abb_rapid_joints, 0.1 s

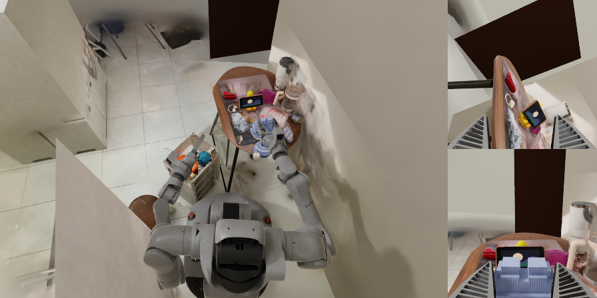R joints -71 -30 -7 -137 44 -47 -26, 642 -154 200, 96 18 -21, 19 -98 0, 70. L joints 94 -2 -19 -130 -81 41 11, 556 185 121, 94 -32 -12, -1 -39 92, 74. Camera -135 48 1194, 52 1 -86, 5 -100 2
T_ROB_R: MoveAbsJ [-70.9,-29.6,-6.6,-137.4,43.6,-47.1,-25.7], vmax, fine, tool0;
T_ROB_R: g_MoveTo 70.5;
T_ROB_L: MoveAbsJ [94.0,-2.5,-18.6,-130.1,-80.8,40.9,10.7], vmax, fine, tool0;
T_ROB_L: g_MoveTo 73.9;

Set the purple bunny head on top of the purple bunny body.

T_ROB_R: MoveAbsJ [-76.1,-29.0,-5.0,-141.7,42.5,-47.0,-27.2], vmax, fine, tool0;
T_ROB_R: g_MoveTo 30.0;
T_ROB_L: g_MoveTo 75.1;
